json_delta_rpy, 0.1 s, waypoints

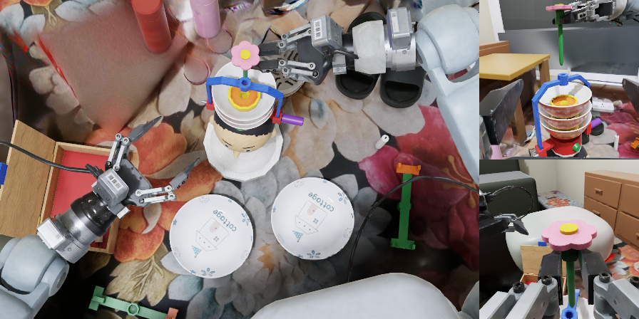R 457 -29 526, 21 96 -20, 98 -21 2, 16. L 376 100 471, 47 -88 8, -88 -48 -3, 88. Camera 118 64 1436, 21 -5 -98, -24 -97 0

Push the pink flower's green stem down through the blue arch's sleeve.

{"right": {"position": {"x": -1.0, "y": 3.0, "z": -5.2}, "rotation": {"roll": 0.4, "pitch": 0.4, "yaw": 0.0}, "grip": 0.00}, "left": {"position": {"x": -4.6, "y": -1.5, "z": -2.1}, "rotation": {"roll": -1.0, "pitch": 0.8, "yaw": 0.5}, "grip": 0.89}}
